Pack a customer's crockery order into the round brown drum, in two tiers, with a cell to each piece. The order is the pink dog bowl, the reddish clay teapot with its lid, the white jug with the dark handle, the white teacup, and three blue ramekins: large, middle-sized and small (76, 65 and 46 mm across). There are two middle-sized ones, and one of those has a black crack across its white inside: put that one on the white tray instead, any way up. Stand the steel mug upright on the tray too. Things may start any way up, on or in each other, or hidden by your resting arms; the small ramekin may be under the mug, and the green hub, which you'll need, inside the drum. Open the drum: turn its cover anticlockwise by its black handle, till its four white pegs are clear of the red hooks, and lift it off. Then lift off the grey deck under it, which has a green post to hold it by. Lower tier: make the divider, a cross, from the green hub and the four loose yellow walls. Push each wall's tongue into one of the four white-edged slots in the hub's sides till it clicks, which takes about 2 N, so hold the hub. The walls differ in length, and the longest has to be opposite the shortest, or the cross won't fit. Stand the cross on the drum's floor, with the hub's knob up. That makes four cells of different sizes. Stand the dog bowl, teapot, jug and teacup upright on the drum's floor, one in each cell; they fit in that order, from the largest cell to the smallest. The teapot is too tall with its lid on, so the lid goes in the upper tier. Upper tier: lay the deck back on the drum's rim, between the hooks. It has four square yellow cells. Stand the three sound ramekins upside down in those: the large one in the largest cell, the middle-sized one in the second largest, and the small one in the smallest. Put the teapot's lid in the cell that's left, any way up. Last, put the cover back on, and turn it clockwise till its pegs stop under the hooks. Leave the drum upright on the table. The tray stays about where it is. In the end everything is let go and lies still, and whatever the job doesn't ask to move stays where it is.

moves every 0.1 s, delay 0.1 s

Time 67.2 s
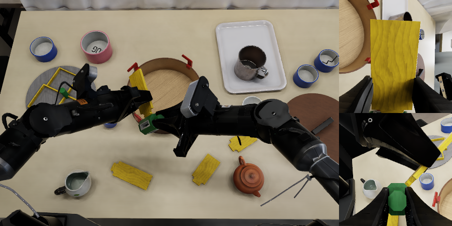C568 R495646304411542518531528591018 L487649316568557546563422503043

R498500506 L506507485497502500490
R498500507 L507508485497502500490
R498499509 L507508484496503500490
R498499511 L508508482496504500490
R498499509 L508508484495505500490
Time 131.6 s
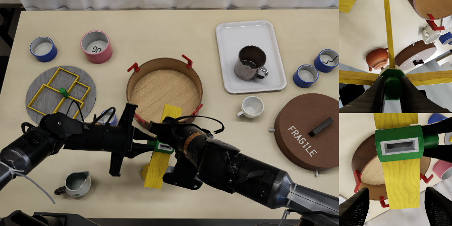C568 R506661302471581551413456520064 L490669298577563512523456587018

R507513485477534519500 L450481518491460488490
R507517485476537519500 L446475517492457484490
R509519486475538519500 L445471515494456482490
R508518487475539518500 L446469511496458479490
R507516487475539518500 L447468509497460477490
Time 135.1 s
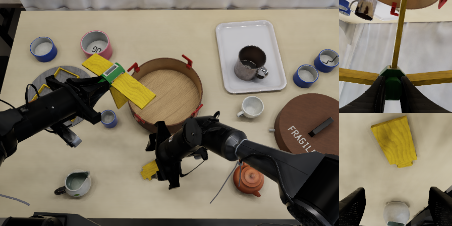C568 R490691290451587490523502403068 L466644324567539563426522564018

R501503502
R501503502
R501502502
hold
hold
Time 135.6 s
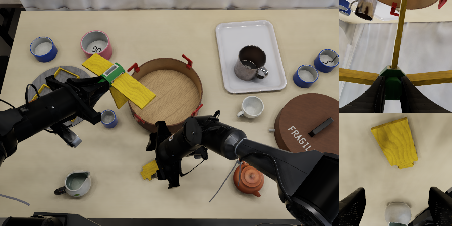C568 R490692291451587490521501402068 L466644324567539563426522564018

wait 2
R500504499
R500508499
R500518499
R501526499
R503531498
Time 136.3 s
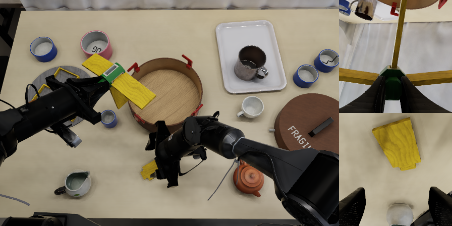C568 R490695291450586490521501402068 L466644324567539563426522564018

R504532498
R504530499
R504527499
R504522498
R504518498
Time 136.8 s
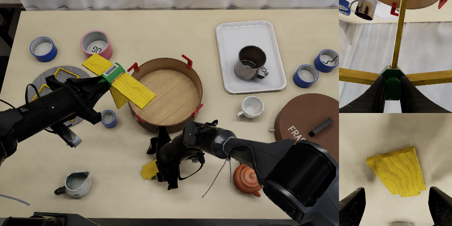C568 R490706292450586490521501402068 L466644324567539563426522564018

R504513497
R504510497
R504507497
R505506496
R505506496
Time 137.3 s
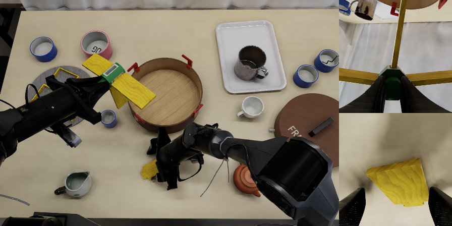C568 R489708292449586491520502402068 L466644324567539563426522564018

R506506496
R506506496
R505506496
R505506496
R505505495
R505505495499499498465
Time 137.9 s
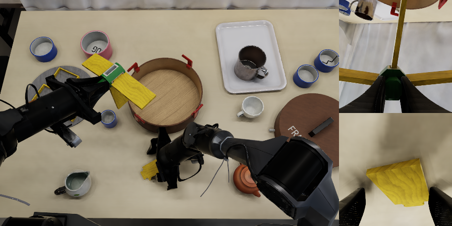C568 R489708292449586491520502402068 L466644324567539563426522564018

R505505496499499498465
R504505499500499498479
R503505500501500498486
R503504500501500498486
R503504500501500498486
R503504500
R503504500
R503504500
R503504500
R503504500
R503504500
R503504501
R503504500
R502498500 L502489501504501500490
R502493500 L504478502507502500490
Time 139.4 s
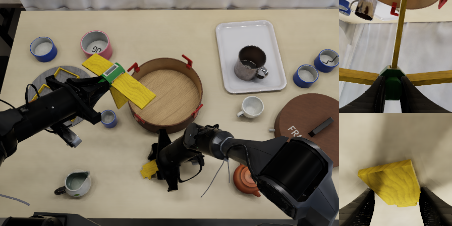C568 R490709291449586490520500402049 L466644324567539563426522564018

R507483502 L510454504514505501490
R510473503502498499490 L514434504520507501490
R525465508506496500490 L518420501524509501490
R539461509508493501490 L519416498526510501490
R548457510514488502490 L523436490521512502490
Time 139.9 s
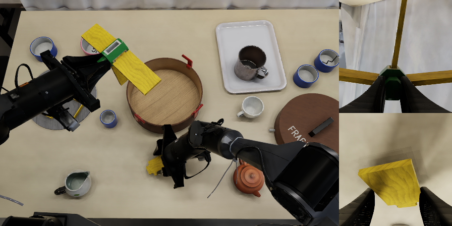C568 R496702293452588493521504402049 L471622327572526565432508573018

R549452512520484503490 L527458484516514503490
R540443515527479504490 L525505481502513504490
R531437517532476504490 L520542481491512505490
R521432518535474503490 L513571482482508505490
R514429518537473503490 L507586482477506505490
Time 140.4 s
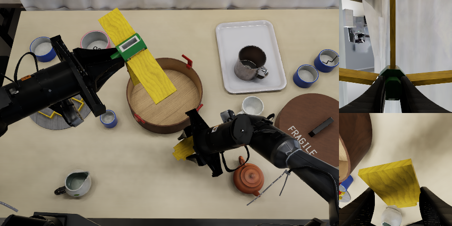C568 R513682300449585511542536417049 L480616320582522553446499584018

R510429521538474499490 L503589481475504505490
R507427525539475497490 L502588480474503505490
R496439530536474491490 L500585477474502505490
R486451534532473486490 L499582474474502505490
R465459531529472485490 L498564476479501504490
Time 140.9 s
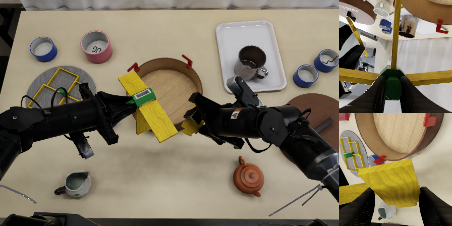C568 R516659310445578531567563461049 L482651312582544537449527582018

R450465525527470486490 L498547480484501503490
R440464517526470489490 L499525487492501502490
R438461512526471492490 L499513493496501501490
R448470503521476495490 L499506496
R460480497517482497490 L499505497
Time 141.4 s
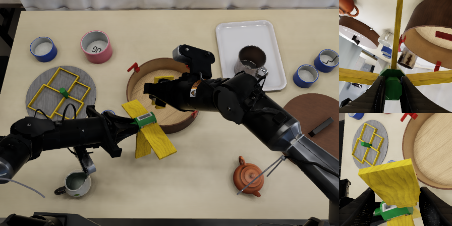C568 R495648319445575536583554513049 L481665306580552528448538577018

R477495492511490499490 L499505497
R487503491507495501490 L499505497
R494506491505498502490 L500504497
R497506491504499502490 L500502498
R497500493504499503490
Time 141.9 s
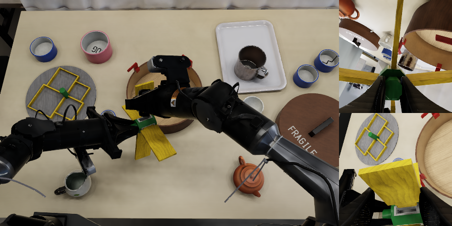C568 R488652316444575536583549528048 L481666305580553527449538577018

R497494495504499504490
R497489497503500504490
R497487497503499503490
R497487497502499503490
R497487497502499503490
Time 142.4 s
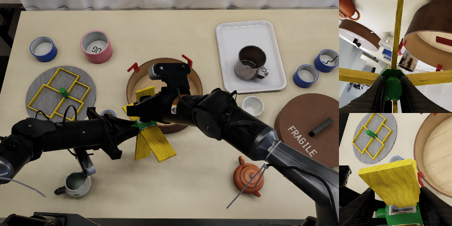C568 R488655315444574537583549529048 L481666305580553527449539577018

R497487497502499503490
R497487497502500503490
R497488498502500502490
R498492499
R499494501
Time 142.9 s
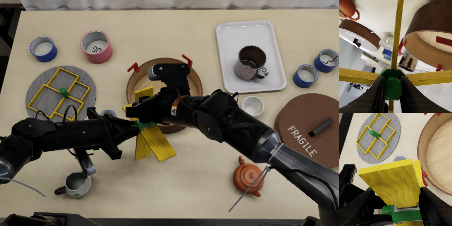C568 R488653314442573537582550529048 L481666305581553526449539577018

R500496502
R499496502
R500497502
R500498501
hold
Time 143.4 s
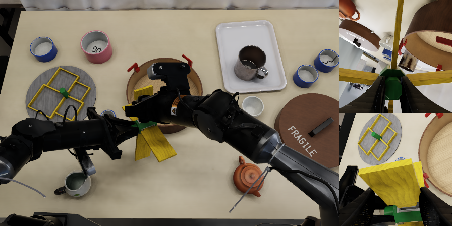C568 R487652314442572538581550530048 L481666305581553526449539577018

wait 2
R500502499
R500503499501501501490
R500505498
R500507497
R501508497
R501507498
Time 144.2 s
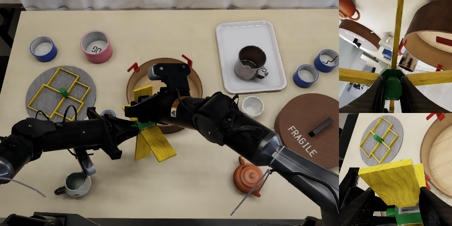C568 R487652314441571540581551530048 L481666305581553526449539577018

R502506498
R502506498
R501505499
R500503499
hold
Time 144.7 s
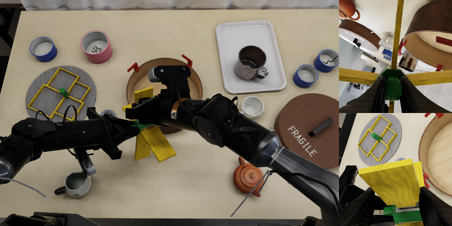C568 R487653314442571539581550529048 L481666305581553526449539577018

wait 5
R500502500
R500503499
R500504499
R500505499
R500505499
R500506497
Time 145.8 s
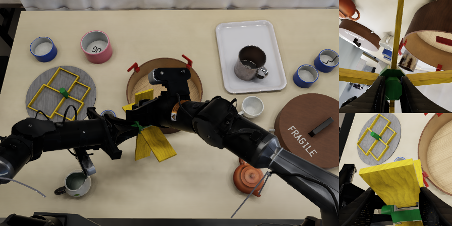C568 R487654314442571539581550529048 L481666305580553527449539577018

R500507496 L500499501
R500508496
R500510495 L500496502
R500512494 L500493503501499500490
R501513493 L500492504
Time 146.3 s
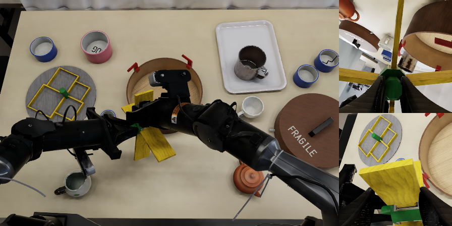C568 R487655313441569541581551530048 L481667305580554526449539577018

R501514493498500497490 L500490505
R501514492498499497490 L501488506
R501510494498499498490 L501491504
R501507496497500498490 L501494502
R502505497497500498490 L501497501
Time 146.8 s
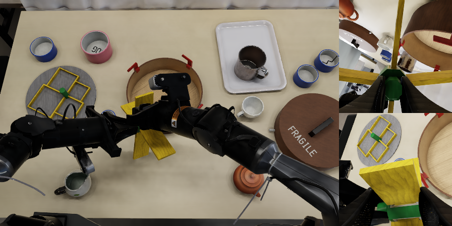C568 R487656313441569542581550531048 L480666306579555526448539576018

R502503498497500498490 L502500499
R502503499497500498490 L502500499
R502503499497500498490 L501500499
R501502499497500498490
R500502499497500498490
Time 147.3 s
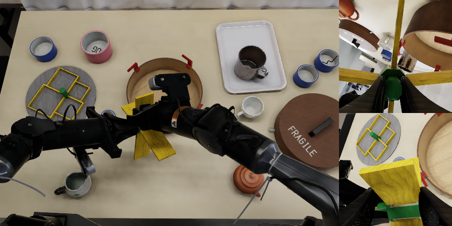C568 R487657313441570541581550531048 L481666305580554526448539576018

R500502499
R500502499
R500502499
R500502499
R500502500
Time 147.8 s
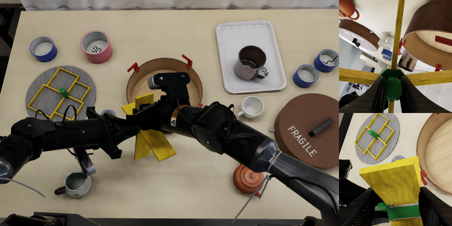C568 R487657312442571540582549530047 L481666305580553527449538577018

hold
hold
hold
hold
R500501499500500500514
R500501499500500500510
